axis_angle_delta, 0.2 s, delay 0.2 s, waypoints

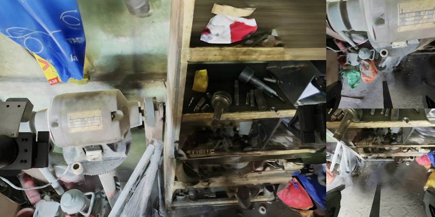R 274 -302 1187, 45 2 -89, 2 -100 -1, 90. L 273 297 1127, 49 -1 -87, -2 -100 0, 83. Camera 46 33 1585, 57 -5 -82, -5 -100 3

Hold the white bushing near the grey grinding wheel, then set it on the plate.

left position: 1.3 -0.5 -6.1; rotation: 0.05 -0.98 0.19 10.2; gripper: 7.1
